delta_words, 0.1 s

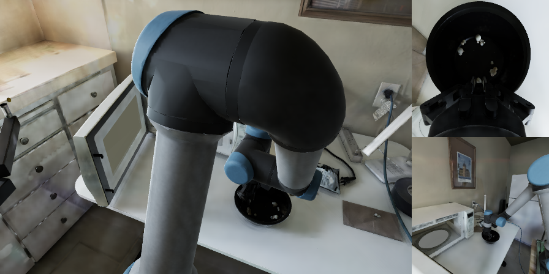R 150 703 591, 0 100 0, -65 0 -76, 21. Camera 728, 0 60 80, 100 -1 0

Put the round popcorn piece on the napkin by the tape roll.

R close 5
